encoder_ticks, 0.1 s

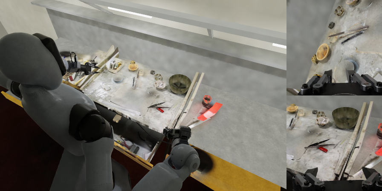R joints -132 49 109 123 51 -36 -55, 298 -437 242, 73 33 -60, 41 -91 -1, 90. L joints 137 -6 -90 -130 -27 27 8, 482 269 202, 78 -27 -57, -63 -38 -68, 28. Camera -191 -534 1009, 57 35 -74, 52 -85 0
544,2605,3291,3443,2630,1639,1422,90,3604,1981,1024,567,1745,2361,2136,28

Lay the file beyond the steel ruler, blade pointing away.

544,2605,3291,3443,2630,1639,1422,90,3612,2096,1028,603,1852,2391,2175,28
